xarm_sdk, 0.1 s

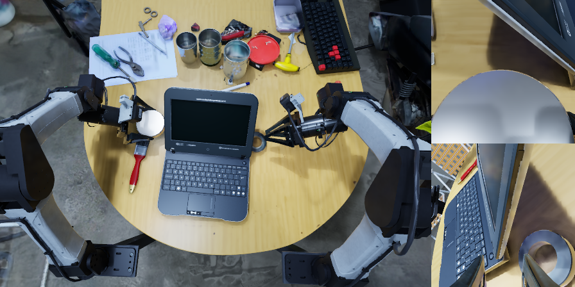R 363 -159 98, -10 90 -43, 71 -24 -67, 31. L 401 204 48, 3 -84 -54, -100 -4 0, 92. Camera 156 -11 723, 27 1 -96, 4 -100 0
right.set_servo_cartesian([362.6, -159.2, 98.4, -122.7, -37.7, 27.5])
right.set_gripper_position(265)
left.set_servo_cartesian([401.0, 203.9, 48.4, -179.7, -57.6, -88.0])
left.set_gripper_position(793)

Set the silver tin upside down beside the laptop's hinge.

right.set_servo_cartesian([362.4, -159.2, 98.3, -122.7, -37.7, 27.5])
right.set_gripper_position(277)
left.set_servo_cartesian([400.2, 182.6, 39.7, -179.6, -57.8, -88.0])
left.set_gripper_position(742)
